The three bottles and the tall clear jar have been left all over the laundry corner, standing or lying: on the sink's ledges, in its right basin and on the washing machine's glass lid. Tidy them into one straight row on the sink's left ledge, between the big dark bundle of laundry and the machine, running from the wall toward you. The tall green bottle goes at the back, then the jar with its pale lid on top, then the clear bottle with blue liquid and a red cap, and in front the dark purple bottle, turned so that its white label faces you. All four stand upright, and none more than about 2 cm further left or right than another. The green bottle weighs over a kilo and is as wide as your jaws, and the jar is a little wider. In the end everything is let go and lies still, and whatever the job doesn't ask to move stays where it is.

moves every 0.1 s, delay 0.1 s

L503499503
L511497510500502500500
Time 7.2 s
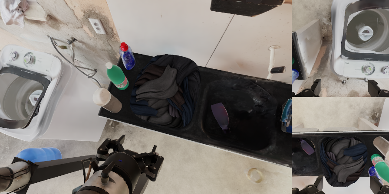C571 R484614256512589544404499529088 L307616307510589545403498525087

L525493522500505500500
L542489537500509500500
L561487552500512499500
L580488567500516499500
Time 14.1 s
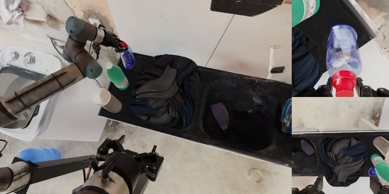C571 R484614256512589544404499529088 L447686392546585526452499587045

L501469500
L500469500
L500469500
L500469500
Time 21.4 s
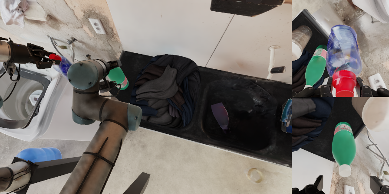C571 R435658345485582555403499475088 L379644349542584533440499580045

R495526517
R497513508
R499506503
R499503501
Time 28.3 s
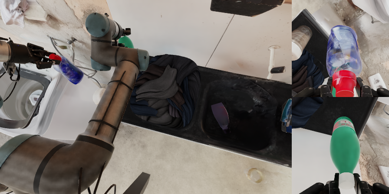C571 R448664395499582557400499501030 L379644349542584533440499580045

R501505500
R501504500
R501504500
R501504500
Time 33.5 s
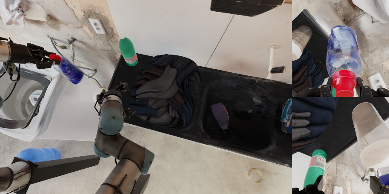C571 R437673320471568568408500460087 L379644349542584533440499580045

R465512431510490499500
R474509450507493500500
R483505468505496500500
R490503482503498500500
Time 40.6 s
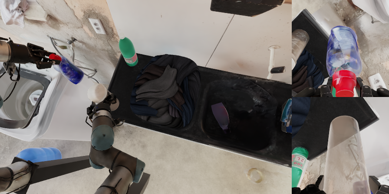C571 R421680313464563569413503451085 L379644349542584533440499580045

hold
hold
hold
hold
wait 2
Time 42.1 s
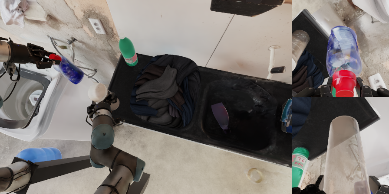C571 R422681315465563569412503453085 L379644349542584533440499580045

R547522614496530498490
R538518595497526499490
R537521603500529500490
R532522601502529500490
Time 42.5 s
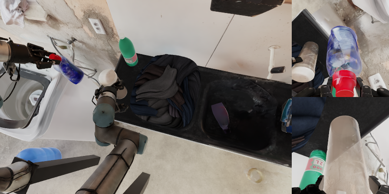C571 R432685337480566572404503471085 L379644349542584533440499580045

R528522597503529501490
R521519580504525501490
R513513555503517501490
R507508533502511501490
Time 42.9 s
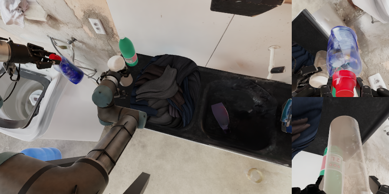C571 R439690360497565576400503494085 L379644349542584533440499580045

R504504517501506500490
R502501509
R501500504
R501500502
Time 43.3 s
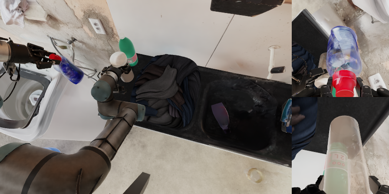C571 R440692365502564576400502501085 L379644349542584533440499580045

hold
hold
hold
hold
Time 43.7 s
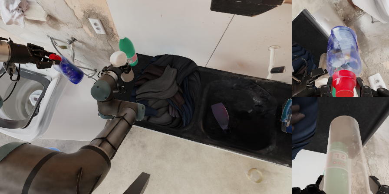C571 R440692366503564577400503501085 L379644349542584533440499580045

hold
R500501500
R500503500
R500504500501499501490
R500505500
R500505500
R500505500
R500504500
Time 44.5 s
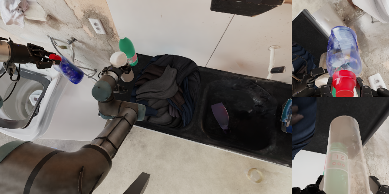C571 R440693366502564577400502501085 L379644349542584533440499580045

R501504500
R501504500
R501504501
R501504501
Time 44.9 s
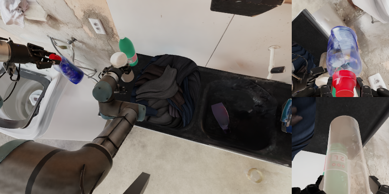C571 R440694366502564577400502501085 L379644349542584533440499580045

R501504501
R501504501
R501504501
R501503501
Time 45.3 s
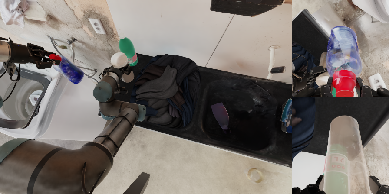C571 R440695366502564577400502501085 L379644349542584533440499580045

hold
hold
hold
hold
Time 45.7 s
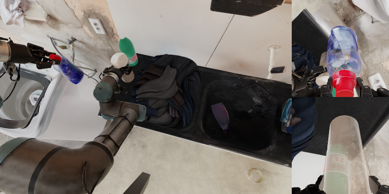C571 R440695366502564577400502501085 L379644349542584533440499580045

R500501500500500500514
hold
hold
hold
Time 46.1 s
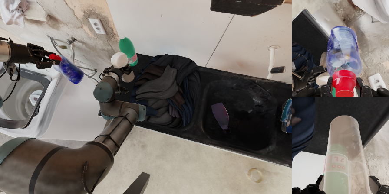C571 R440696366502563577400502501085 L379644349542584533440499580045

R500497495
R500492490
R500488486
R500483483
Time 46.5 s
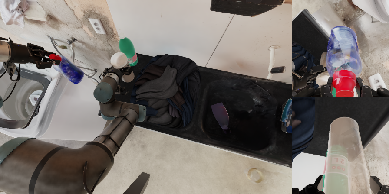C571 R440696365502564577400502501087 L379644349542584533440499580045

R499482482
R499481481
R499481481
R499481481
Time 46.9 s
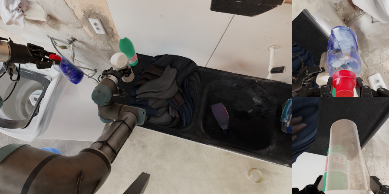C571 R440692361502564577400502501087 L379644349542584533440499580045

R500481480
R500481480
R500485485
R500489490
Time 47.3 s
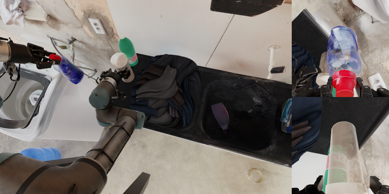C571 R440688357502564577400502501087 L379644349542584533440499580045

R500493494
R500495497
R500496499
R500497499
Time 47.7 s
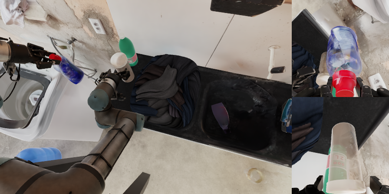C571 R440687355502564577400502501087 L379644349542584533440499580045

hold
hold
hold
hold
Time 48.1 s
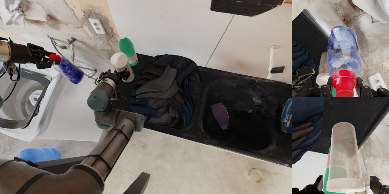C571 R440686354502563577400502501087 L379644349542584533440499580045

hold
R511499498499502501500
R542493490498509504500
R585485476496518508500
R629477456495529513500
R613480459496526511500
R636476439496533514500
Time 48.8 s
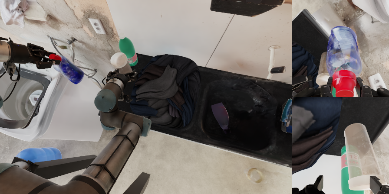C571 R461682348509566574401495517087 L379644349542584533440499580045

R601483451497525511500
R619480431497531514500
R589485445498524511500
R603483425498530513500
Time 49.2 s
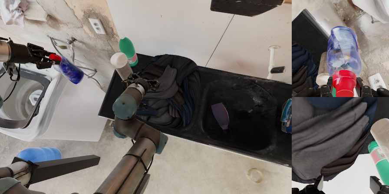C571 R489677335519570569409486539087 L379644349542584533440499580045

R605483413498533514500
R583487427499527512500
R576488426499526512500
R557491440500520509500
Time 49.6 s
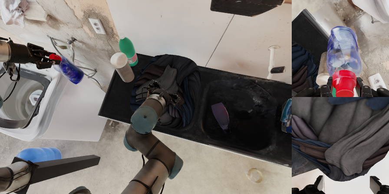C571 R509674319527573563421479558087 L379644349542584533440499580045

R539494457500514507500
R524497473500509504500
R512499485500505502500
R505500493
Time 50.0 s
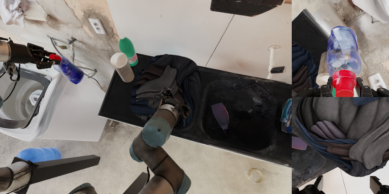C571 R520672308531574559431475568087 L379644349542584533440499580045

R502500497
R501500498
hold
hold
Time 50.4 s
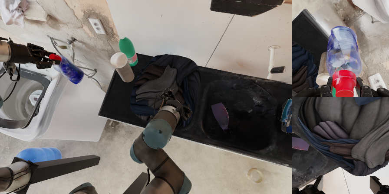C571 R521672306531575559432474569087 L379644349542584533440499580045

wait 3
L516510502499499501490
L559537502498498502490
L614574496497495503490
L607568495498495502490
L585555494499496501490
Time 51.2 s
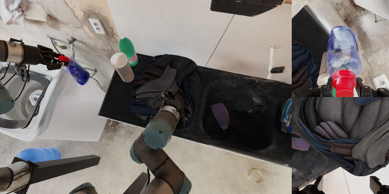C571 R521672306531575559432474569087 L395654350540586532438499578045

L606573481499495501490
L581557483500496501490
L604576470500495501490
L580560475500496501490
